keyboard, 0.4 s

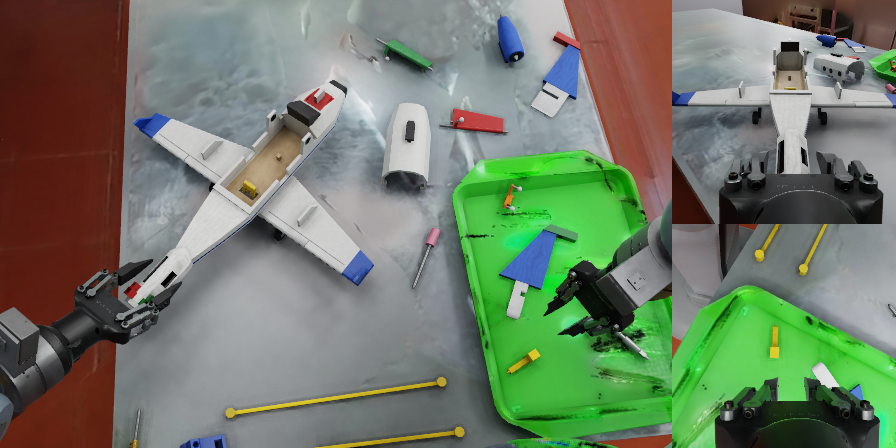R 300 826 222, -22 97 -6, -56 -7 83, 28. L -242 815 286, 52 50 69, 80 0 -60, 54. Camera 900, 0 91 41, 100 0 0

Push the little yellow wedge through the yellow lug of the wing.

R> d6 f3 s12 k4 e2 x1
